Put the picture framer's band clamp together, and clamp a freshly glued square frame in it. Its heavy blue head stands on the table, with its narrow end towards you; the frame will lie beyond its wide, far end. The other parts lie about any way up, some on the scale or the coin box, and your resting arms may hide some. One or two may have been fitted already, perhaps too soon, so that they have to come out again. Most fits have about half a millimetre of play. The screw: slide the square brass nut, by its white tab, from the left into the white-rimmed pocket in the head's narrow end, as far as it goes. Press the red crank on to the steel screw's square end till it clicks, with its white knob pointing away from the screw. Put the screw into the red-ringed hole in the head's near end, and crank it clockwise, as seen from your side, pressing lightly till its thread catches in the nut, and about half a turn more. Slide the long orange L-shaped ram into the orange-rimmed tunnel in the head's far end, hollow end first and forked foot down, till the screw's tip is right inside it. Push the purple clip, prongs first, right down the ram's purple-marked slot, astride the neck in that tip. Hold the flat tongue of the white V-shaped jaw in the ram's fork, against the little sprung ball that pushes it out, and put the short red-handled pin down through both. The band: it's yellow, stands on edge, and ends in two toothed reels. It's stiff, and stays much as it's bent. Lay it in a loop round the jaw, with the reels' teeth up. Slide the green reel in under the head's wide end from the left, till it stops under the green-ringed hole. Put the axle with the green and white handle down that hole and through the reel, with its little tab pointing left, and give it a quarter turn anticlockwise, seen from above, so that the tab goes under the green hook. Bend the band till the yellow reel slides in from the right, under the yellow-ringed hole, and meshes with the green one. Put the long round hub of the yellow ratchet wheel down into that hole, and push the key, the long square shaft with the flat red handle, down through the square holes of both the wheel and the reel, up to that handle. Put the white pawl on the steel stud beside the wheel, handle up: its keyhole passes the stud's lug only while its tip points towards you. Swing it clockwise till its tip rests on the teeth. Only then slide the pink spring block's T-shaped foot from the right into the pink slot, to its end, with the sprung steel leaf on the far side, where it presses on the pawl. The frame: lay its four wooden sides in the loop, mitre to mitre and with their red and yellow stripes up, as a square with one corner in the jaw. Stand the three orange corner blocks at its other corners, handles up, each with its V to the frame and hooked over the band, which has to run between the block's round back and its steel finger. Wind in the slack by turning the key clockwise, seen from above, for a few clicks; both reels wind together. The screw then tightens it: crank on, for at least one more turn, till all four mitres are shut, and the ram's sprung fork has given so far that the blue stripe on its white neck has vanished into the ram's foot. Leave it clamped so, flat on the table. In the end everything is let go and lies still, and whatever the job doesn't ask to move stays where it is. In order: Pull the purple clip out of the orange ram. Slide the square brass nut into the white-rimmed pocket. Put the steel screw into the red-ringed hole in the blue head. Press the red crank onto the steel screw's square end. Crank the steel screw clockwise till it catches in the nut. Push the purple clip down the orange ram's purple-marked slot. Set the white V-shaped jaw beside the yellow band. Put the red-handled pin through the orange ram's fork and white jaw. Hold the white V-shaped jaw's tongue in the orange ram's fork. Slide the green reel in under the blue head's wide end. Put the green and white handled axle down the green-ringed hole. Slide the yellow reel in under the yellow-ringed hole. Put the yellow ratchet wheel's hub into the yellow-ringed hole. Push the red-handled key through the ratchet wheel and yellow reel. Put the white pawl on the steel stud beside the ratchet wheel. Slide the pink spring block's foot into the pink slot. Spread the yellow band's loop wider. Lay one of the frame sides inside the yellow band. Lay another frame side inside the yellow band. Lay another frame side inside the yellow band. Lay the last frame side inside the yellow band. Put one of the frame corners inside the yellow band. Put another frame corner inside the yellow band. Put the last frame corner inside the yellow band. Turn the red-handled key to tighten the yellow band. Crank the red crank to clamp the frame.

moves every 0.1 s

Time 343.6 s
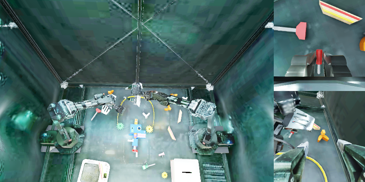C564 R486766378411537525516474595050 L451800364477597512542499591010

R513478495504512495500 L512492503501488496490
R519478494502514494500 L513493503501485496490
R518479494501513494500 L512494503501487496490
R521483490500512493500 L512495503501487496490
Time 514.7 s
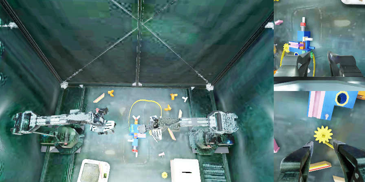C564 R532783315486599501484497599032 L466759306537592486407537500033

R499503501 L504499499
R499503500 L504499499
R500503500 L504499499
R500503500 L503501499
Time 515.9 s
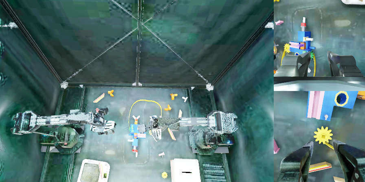C564 R532784315486599500485498599032 L467758305537592486407537500033

L503501500
L503500500
hold
R502504500497494503500 L494497499503507500500
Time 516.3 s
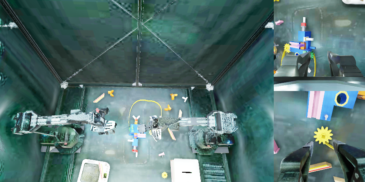C564 R532784315486599500485498599032 L467758306537592487407537500033

R504508499494488505500 L487495497506514501500
R505510500493486507500 L482492496508519501500
R505510500494486509500 L481490497509520501500
R504511501495488510500 L480490498508520501500
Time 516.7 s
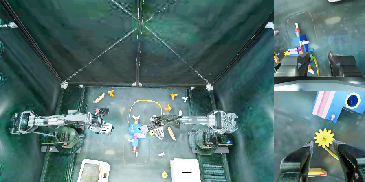C564 R533789316480598491468502595032 L462757305532594487409534522033

R504512502496489510500 L480490498508520501500
R504512503498492509500 L480490498508520501500
R503511503499494508500 L479490498508520501500
R502506501499497505500 L479491499508520501500
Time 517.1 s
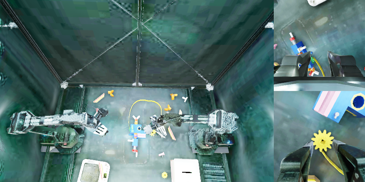C564 R534793317471595485455500589032 L455754304527595489417530547033

R502502499 L478491500508520501500
R502500499 L478491500507520502500
R502500498 L479491501507520502500
R502500499 L478491501507520502500
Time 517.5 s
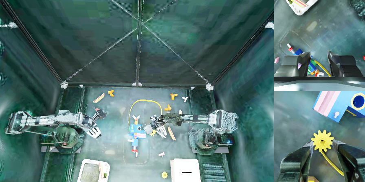C564 R534794317470594485455500589032 L447751304523597491431523569033

L478491502507520502500
L478491502507520502500
L478492502507520503500
R501500499 L477492503507521503500
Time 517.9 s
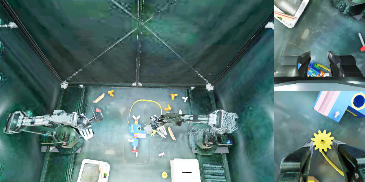C564 R534794317470594484455500589032 L439747305517598494454514588033

L477492503506521503500
L477492504506520503500
L478492504506519503500
L485495502504512502500
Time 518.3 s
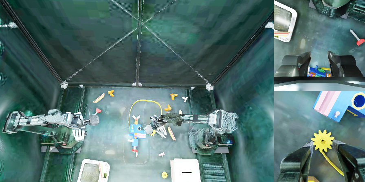C564 R534794317470594484455500589032 L431744306513599497476506597033

L488496502503511502500
L488496502503511502500
L488496503503510502500
L490497502503509502500
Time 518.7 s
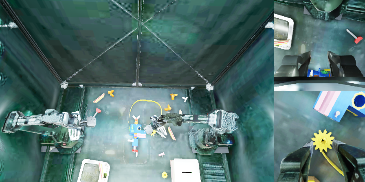C564 R534794317470594484455500589032 L426743307511599499488502599033

L491497502502508502500
L492498501502507502500
L493498502502506502500
L493498502502507502500
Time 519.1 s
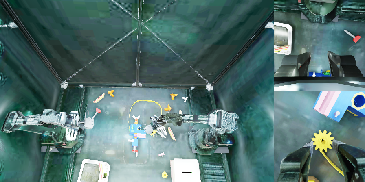C564 R534794317470594484455500589032 L423742308509600500497500600033

L495498501501505502500
L497499500
hold
hold
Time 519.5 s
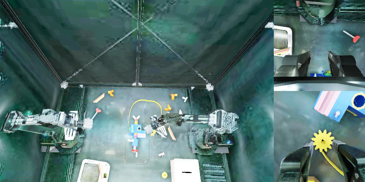C564 R534794317470594484455500589032 L422742308508600501500499600033

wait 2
R499505500
R498510501
R499509500
R500511500
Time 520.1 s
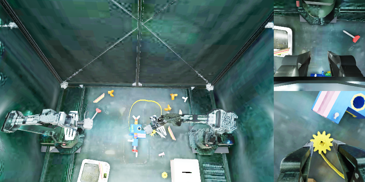C564 R533795317468594485455499589032 L422742308508600501500499600033

R500512500
R500513500
R500513500
R501513500
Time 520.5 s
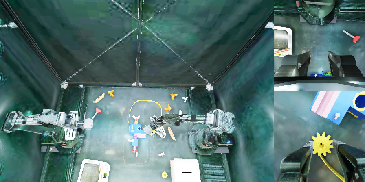C564 R533798317468594485455499589032 L422742308508600501500499600033

R502513499
R502511499
R502508499
R502506499
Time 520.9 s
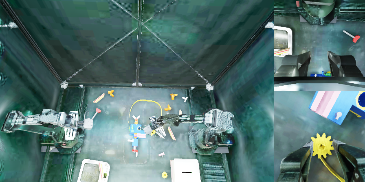C564 R533800318468594485455499589032 L422742308508600501500499600033

R502505500
R502505500
R501504499
R501504499
R501504499
R501504500
R501504500
R501503500
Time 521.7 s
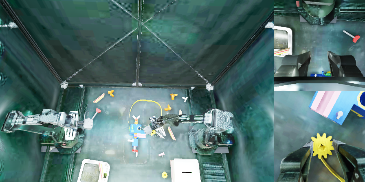C564 R533801317469594485455500589032 L422742308508600501500499600033

R501503500
R501503500
R501502500
R501502500
R501502500
R501502500
R501502500
R501502500
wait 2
R500501499500500500468
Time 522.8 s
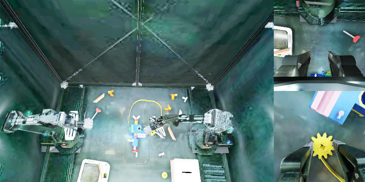C564 R533801317469594484455500589025 L422742308508600501500499600033

R500501499500500500468
R500501500500500500482
R500500500500500500485
R500500500500500500485
R500500500500500500485
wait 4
R496500505500498500490
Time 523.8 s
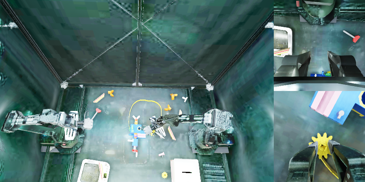C564 R533801317469594484454500589016 L422742308508600501500499600033

R492500510500496500490
R487500515500495500490
R486500519500495500490
R486500519501495500490
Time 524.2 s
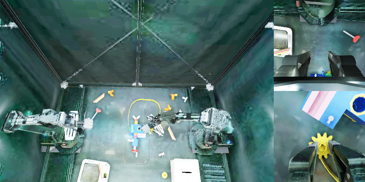C564 R530801321471594482448500585016 L422742308508600501500499600033

R486500519501496500490
R490500514
R490500509500497501490
R488500506500496501490
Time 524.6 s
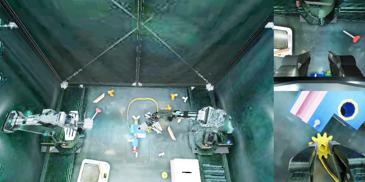C564 R527801324472594481445500583016 L422742308508600501500499600033

R489500504
R490500501501498500490
R490500499
R490500497501497500490
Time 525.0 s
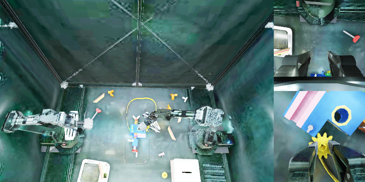C564 R524801325472594480442500582016 L422742308508600501500499600033

R490500495500497500490
R491500493500497500490
R493499494
R495500494
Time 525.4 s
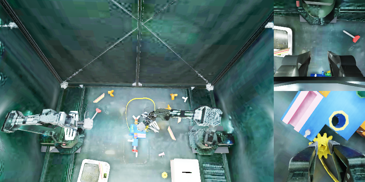C564 R522801325472594480441500581016 L422742308508600501500499600033

R496500494
R496499494
R496499494
R496499494
R496499494
R496499494
R497500495
R498500496
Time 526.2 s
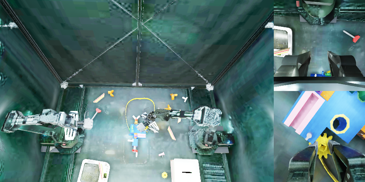C564 R522801324472594480440500580016 L422742308508600501500499600033

R499500498
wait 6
R500500499500500500514
R500500499500500500509
R500500499500500500507
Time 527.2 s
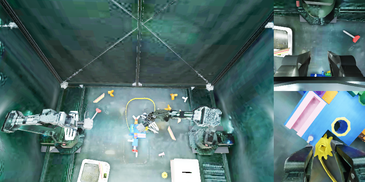C564 R521801323472594480440500580024 L422742308508600501500499600033

hold
hold
R501500502
R501500502
R501500502
R501500502
R501500502
R501500502
R501500502
R501500502
R501500502
R501500502
R501500502
R501500502
R501500502
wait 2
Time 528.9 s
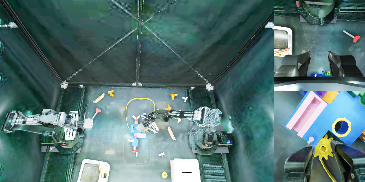C564 R521801323472594480440500580024 L422742308508600501500499600033

hold
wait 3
R502490501
R503479503
R507476502497497501491
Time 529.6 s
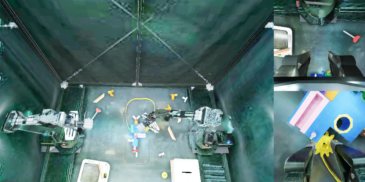C564 R523799323475594478440502580023 L422742308508600501500499600033

R508475503495495504491
R510485501492493506490
R512492499490493506494
R507496498493496505500
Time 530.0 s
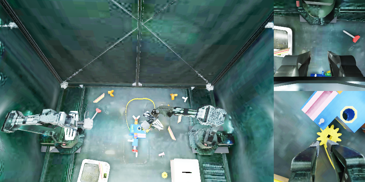C564 R528796323473591468433507574011 L422742308508600501500499600033

R506496498492496506500
R505497497492495508500
R504498498493496507500
R504499499493498508495
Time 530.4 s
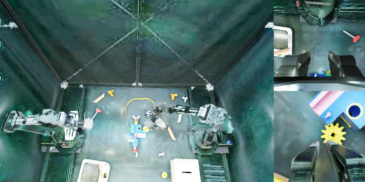C564 R530797323469586459429508570009 L422742308508600501500499600033

R504500498492497510495
R503500499493498507500
R502499500493499509500
R502498499493498512500
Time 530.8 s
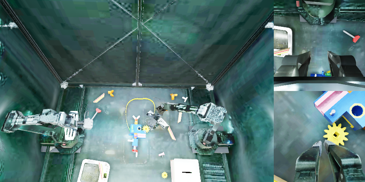C564 R532797323463580452426506567002 L422742308508600501500499600033

R502498501494499512500
R501496503495500511500
R499497502497500507500
R499497500498500504500
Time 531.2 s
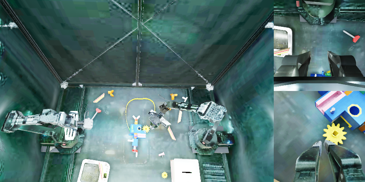C564 R533796324454572448425500566002 L422742308508600501500499600033

R498498499
R499499498
hold
hold
R499499499
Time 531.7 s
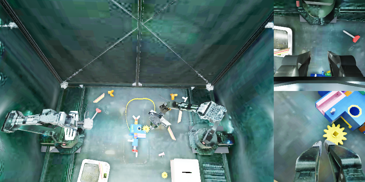C564 R533796323453571447425500566002 L422742308508600501500499600033

hold
hold
R500505499
R500509499
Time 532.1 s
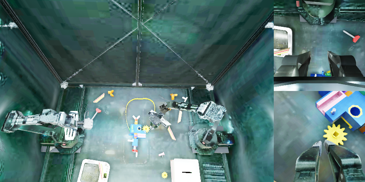C564 R532797323453571447425499566002 L422742308508600501500499600033

R501511499
R500507499
R500506500
R500507500
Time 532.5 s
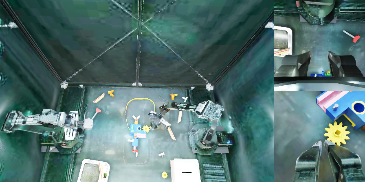C564 R533800323453571447425499566002 L422742308508600501500499600033

R500508499
R499509500
R500508500
R500505499
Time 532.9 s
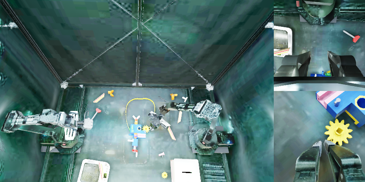C564 R533803323453571447425499566002 L422742308508600501500499600033

hold
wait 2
R495500499
R491500499
R487499499
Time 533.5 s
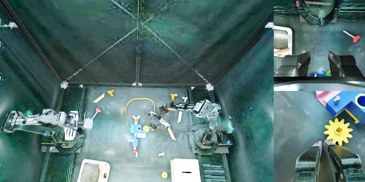C564 R532804323453571447425500566002 L422742308508600501500499600033

R484498498
R484498497
R483498498
R483497498
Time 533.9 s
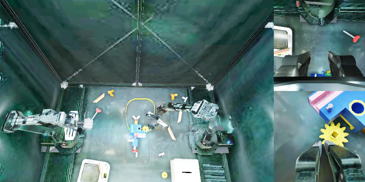C564 R528804323453571447425500566002 L422742308508600501500499600033

R483497498
R483498498
R483498498
R487497498
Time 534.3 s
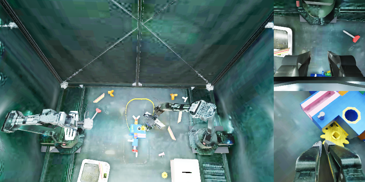C564 R524804323453571447425500566002 L422742308508600501500499600033

R488497498
R487497498
R487497498
R487496498
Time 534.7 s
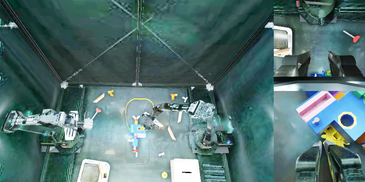C564 R522804322453571447425500566002 L422742308508600501500499600033

R487496498
R486497498
R489497499
R492497499
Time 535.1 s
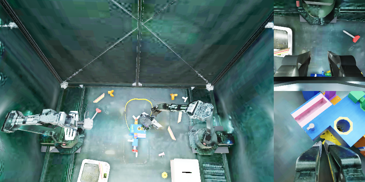C564 R519804322453571447425500566002 L422742308508600501500499600033

R494497499
R495496500
R495496499
R495496499
R495496499
R495496499
R495496499
R495497500
R497497500
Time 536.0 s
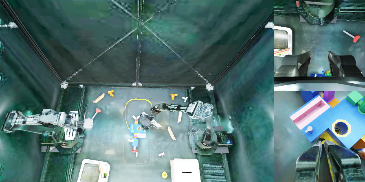C564 R518803322453571447425500566002 L422742308508600501500499600033

R498498500
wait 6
R499500500
R497500500
R497499500
hold
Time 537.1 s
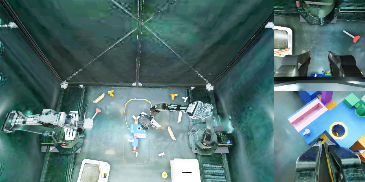C564 R517803322453571447425499566002 L422742308508600501500499600033

hold
hold
hold
R505491501
R510481503
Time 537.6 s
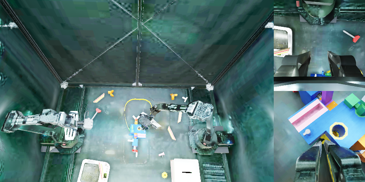C564 R517802322453571447424500566002 L422742308508600501500499600033

R510469499499498499507
R509464496498498498507
R504458484497495495512
R499452474497491492509
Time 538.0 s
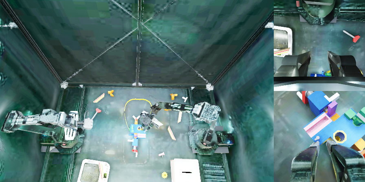C564 R519790318459571442423507563013 L422742308508600501500499600033

R499452459498487489511
R501454454500486487507
R505460455503487485509
R508464457505488485506
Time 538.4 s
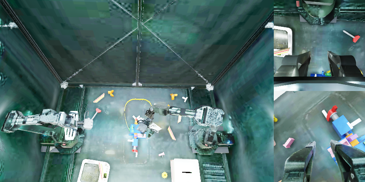C564 R520776302482576437418524552025 L422742308508600501500499600033

R510471461508489485508
R511475464509490486505
R508483476507493491500
R509485476509495491505
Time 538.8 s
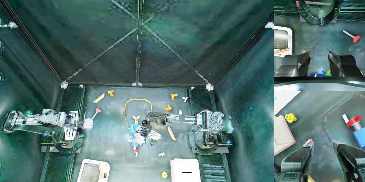C564 R523770289503582443418535546032 L422742308508600501500499600033

R511485474511496489505
R514485467514495488507
R515487465515494488505
R515492467517495489507
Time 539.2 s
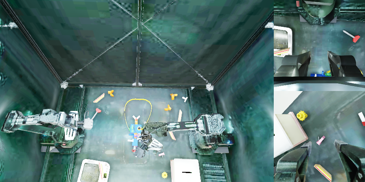C564 R529765278519588458423540549040 L422742308508600501500499600033

R515496469518497490505
R516501469520498492508
R516503469520498493506
R516507469521499496500
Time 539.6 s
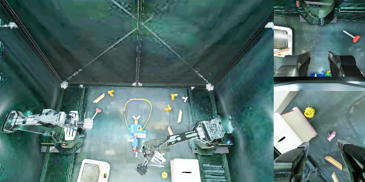C564 R534765268529593477427538557049 L422742308508600501500499600033

R516510470521500497500
R517514470521500500500
R518517471521500501500
R511513482513499502500
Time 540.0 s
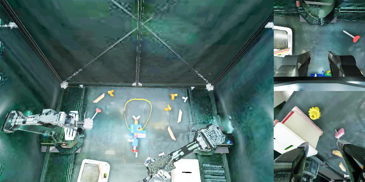C564 R542770255532595503429522566049 L422742308508600501500499600033

R510514486511499503500
R508516490511501504500
R510518489511501503500
R511517489509499502500
